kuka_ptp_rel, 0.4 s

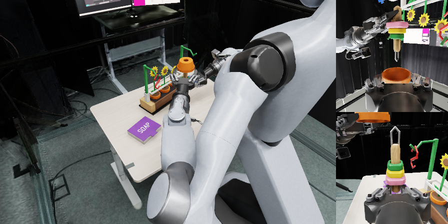R joints -28 48 -27 96 37 -8 -45, 421 67 197, 9 94 -33, 100 -9 1, 22. L joints 98 -36 -24 -126 141 27 -11, 375 102 355, 72 -67 19, 68 73 -2, 76. Camera -252 611 825, 62 -41 -67, -56 -83 -1

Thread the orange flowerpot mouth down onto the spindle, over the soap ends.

R: GRIP(0.0)
L: PTP_REL {A1 -0.13, A2 -2.80, A3 -1.45, A4 -0.12, A5 1.46, A6 -2.04, A7 -1.31}
L: GRIP(34.8)
